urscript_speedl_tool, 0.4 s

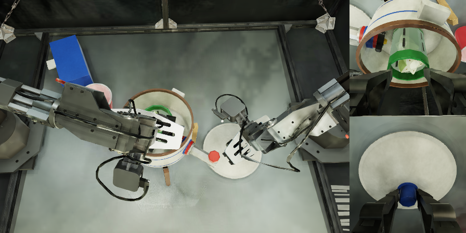R 164 732 273, -22 94 26, -76 0 -65, 25. L -46 544 258, 11 88 45, -97 0 24, 47. Camera 778, 0 90 44, 100 0 0

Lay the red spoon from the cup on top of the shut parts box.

speedl(in_tool([0.000, 0.000, 0.000, 0.00, 0.00, 0.00]), a=5) # right
rq_move(255) # right
speedl(in_tool([-0.031, 0.004, -0.052, 0.00, 0.00, -0.01]), a=5) # left
rq_move(31) # left
